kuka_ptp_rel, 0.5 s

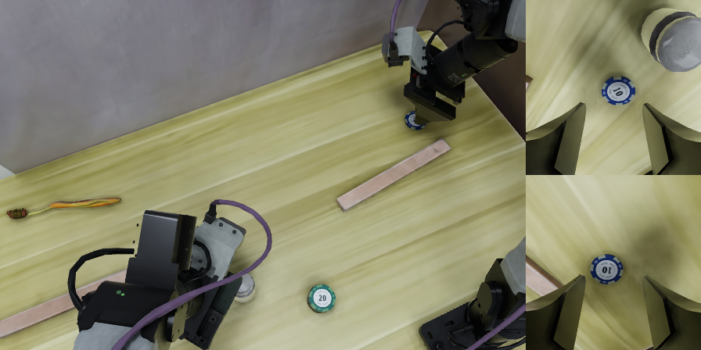R joints -23 110 76 -48 -26 -76, 359 -364 45, 28 36 -89, 82 -58 2, 60. L joints -31 74 38 -36 7 20, 189 134 41, 20 -26 -94, -80 -60 0, 60. Camera 56 80 702, 40 -18 -90, -41 -91 0

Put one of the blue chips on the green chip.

R: PTP_REL {A1 0.06, A2 0.11, A3 0.20, A4 0.01, A5 0.08, A6 -0.11}
R: GRIP(59.9)
L: GRIP(59.9)
